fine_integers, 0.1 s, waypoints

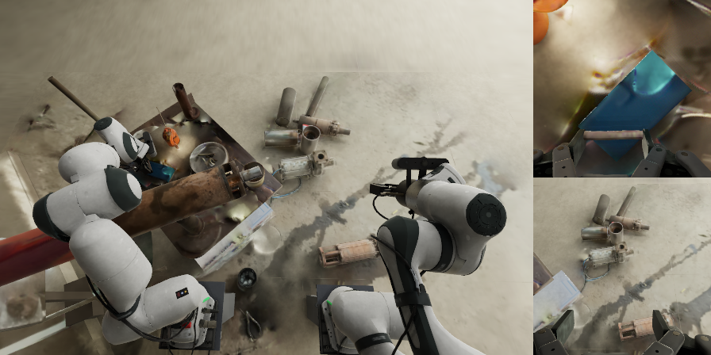R 351 -368 410, 50 0 -86, -1 -100 -1, 89. L 588 596 51, 1 -2 -100, -89 -45 0, 68. Camera 55 -12 1121, 41 2 -91, 2 -100 -2
35120,-36830,40990,-30260,157,-8177,8920,58761,59589,5051,26642,-16420,355,6828

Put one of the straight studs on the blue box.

35120,-36831,40991,-30260,157,-8176,8920,58815,60128,3140,26397,-17005,23,2761
